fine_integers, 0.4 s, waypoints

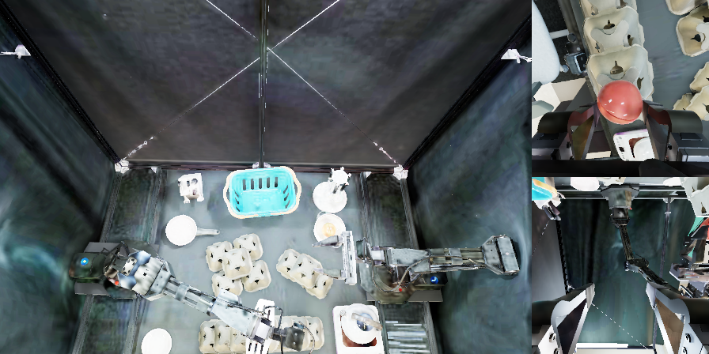R -3 -168 287, 0 100 -4, -100 0 0, 61. L -206 -20 220, -7 -17 -98, 98 -19 -4, 44. Camera -223 -3 1254, 44 -1 -90, 2 -100 2
-285,-16831,28660,-12364,12336,11891,6080,-20604,-2007,21966,23511,19372,-2468,4428

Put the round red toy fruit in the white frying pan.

-285,-16829,28667,-12363,12335,11891,6080,-18725,-227,23355,23470,19525,-2305,3078
